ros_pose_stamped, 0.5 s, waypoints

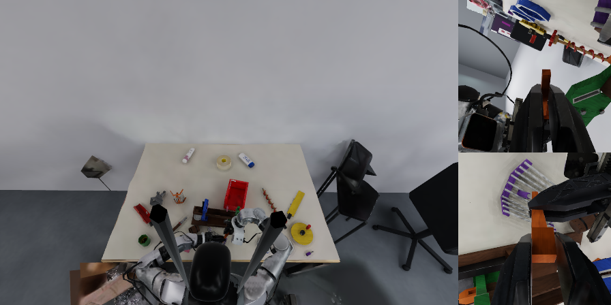R 250 -27 124, -17 51 -85, -3 86 52, 15. L 226 -12 96, 19 -95 -23, 87 27 -41, 5. Camera -49 -47 1061, 65 3 -76, 6 -100 1
right_pose: {position: {x: 0.2495, y: -0.0274, z: 0.1242}, orientation: {x: 0.037, y: -0.960, z: -0.266, w: 0.077}}
right_gripper: {position: 0.0154}
left_pose: {position: {x: 0.2258, y: -0.0120, z: 0.0955}, orientation: {x: 0.355, y: 0.701, z: -0.486, w: 0.382}}
left_gripper: {position: 0.0055}

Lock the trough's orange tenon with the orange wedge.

right_pose: {position: {x: 0.2500, y: -0.0280, z: 0.1245}, orientation: {x: 0.038, y: -0.960, z: -0.265, w: 0.078}}
right_gripper: {position: 0.0000}
left_pose: {position: {x: 0.2259, y: -0.0119, z: 0.0959}, orientation: {x: 0.355, y: 0.700, z: -0.487, w: 0.382}}
left_gripper: {position: 0.0204}
